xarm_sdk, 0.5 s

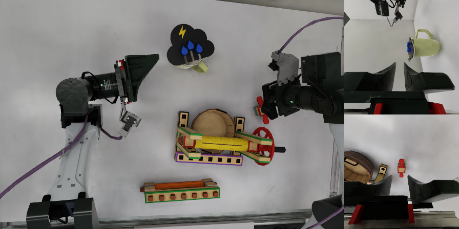R 456 -197 88, 10 8 -99, 39 -92 -4, 48. L 543 168 166, 21 -98 0, 1 0 -100, 22. Camera 449 208 702, -5 -17 -98, 4 -99 16
right.set_servo_cartesian([456.1, -196.8, 87.9, -177.9, -6.9, 22.6])
right.set_gripper_position(473)
left.set_servo_cartesian([542.8, 168.2, 166.4, -90.1, 0.8, -168.0])
left.set_gripper_position(212)

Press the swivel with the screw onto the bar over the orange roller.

right.set_servo_cartesian([443.8, -203.9, 68.0, -179.9, -4.2, 21.8])
left.set_servo_cartesian([542.8, 168.3, 166.5, -90.1, 0.8, -168.0])
left.set_gripper_position(215)
